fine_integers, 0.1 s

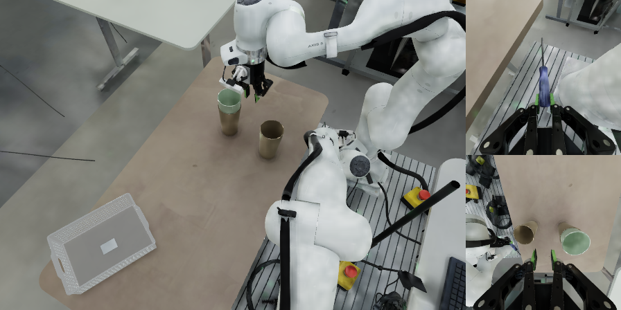R 420 -218 279, -7 0 -100, 99 -9 -7, 32. L 101 -343 -53, 25 -53 -81, -90 -43 1, 25. Camera 155 420 1056, 24 -45 -86, -88 -47 0
42030,-21763,27921,-22852,-20816,750,3242,10120,-34325,-5299,22878,-14487,7353,2489

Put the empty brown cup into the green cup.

38360,-21174,23210,-22913,-20752,621,3204,10123,-34306,-5293,22864,-14504,7341,44
